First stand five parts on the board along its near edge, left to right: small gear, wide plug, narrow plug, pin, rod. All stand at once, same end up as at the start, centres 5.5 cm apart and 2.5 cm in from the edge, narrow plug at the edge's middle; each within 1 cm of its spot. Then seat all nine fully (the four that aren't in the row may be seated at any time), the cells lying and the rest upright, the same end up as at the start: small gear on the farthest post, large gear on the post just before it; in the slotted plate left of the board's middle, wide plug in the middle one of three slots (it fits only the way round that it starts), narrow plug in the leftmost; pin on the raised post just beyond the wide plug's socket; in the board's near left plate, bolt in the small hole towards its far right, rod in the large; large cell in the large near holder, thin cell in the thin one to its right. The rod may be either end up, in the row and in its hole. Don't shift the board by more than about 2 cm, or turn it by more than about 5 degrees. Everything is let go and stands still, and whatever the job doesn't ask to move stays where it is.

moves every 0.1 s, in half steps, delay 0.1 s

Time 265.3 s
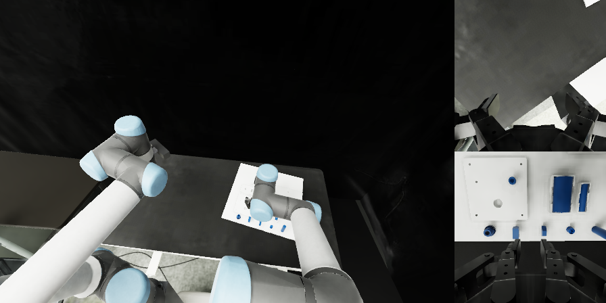C545 R542712362500600499595499470028 L429662367500600502571502430085

R636498458
R620514465
R603524469
R560534481
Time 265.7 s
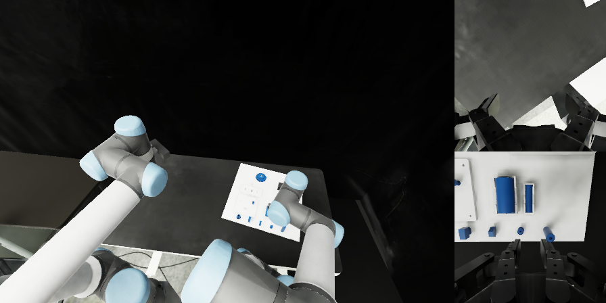C545 R565713355500600499595499470028 L429662367500600502571502430085

R531536489
R506522497
R504508498
hold
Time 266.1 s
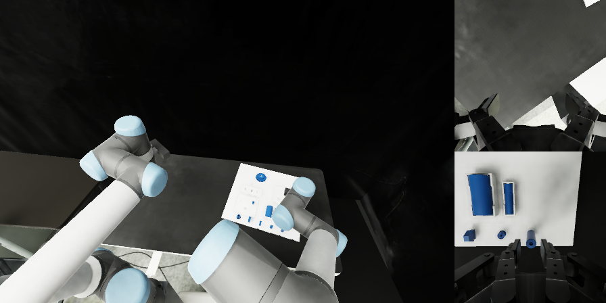C545 R571718353500600499595500470028 L429662367500600502571502430085

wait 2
R488482505
R475466508
R428462524
R390468536
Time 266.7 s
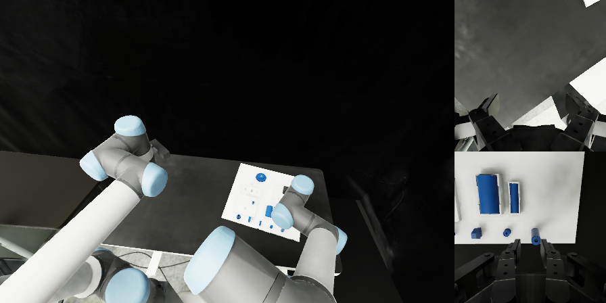C545 R569716353500600499595500470028 L429662367500600502571502430085

R355484547
R351494547
R347510549
R347518549
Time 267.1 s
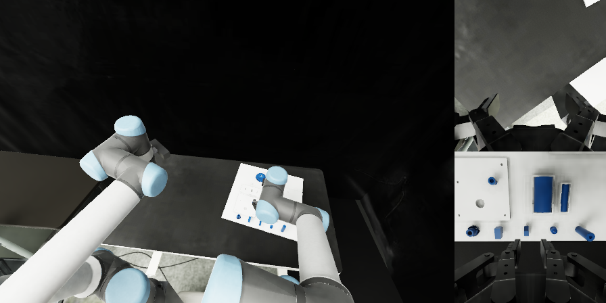C545 R543712361501600499595499470028 L429662367500600502571502430085

R370542543
R390560534
R438562521
R467552511
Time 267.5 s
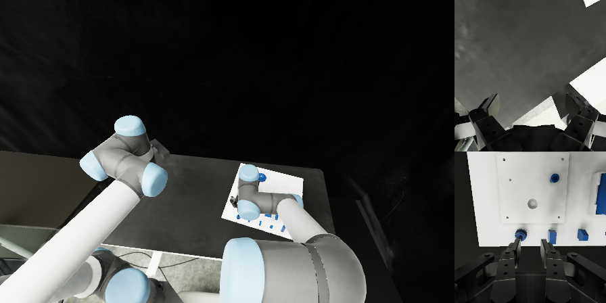C545 R521720368501600499595499470028 L429662367500600502571502430085

R494528503
R494512499
hold
hold
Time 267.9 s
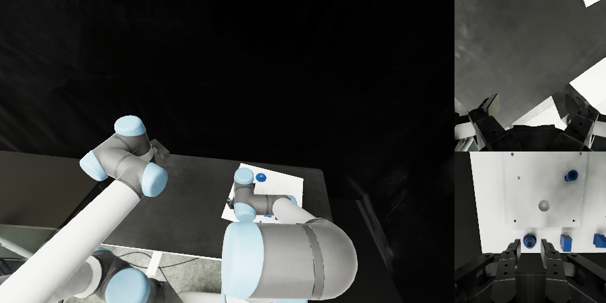C545 R519725369501600499595499470028 L429662367500600502571502430085

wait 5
R500512500
R500522500
R500528500
R500522500
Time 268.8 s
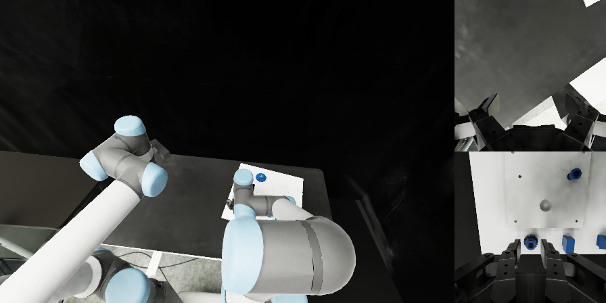C545 R519727369501600500595499470028 L429662367500600502571502430085

R500514498
R500508498
R500504498
R500504498
